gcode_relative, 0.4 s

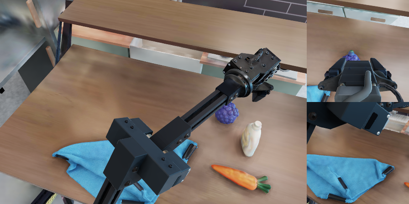R 440 -189 101, 32 5 -95, 20 -98 2, 52. Camera 14 -137 556, 57 22 -79, 36 -93 0

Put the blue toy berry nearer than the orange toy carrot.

G91 G1 X8.8 Y5.6 Z-8.7 A0.4 B-1.3 C-0.6 S53.2
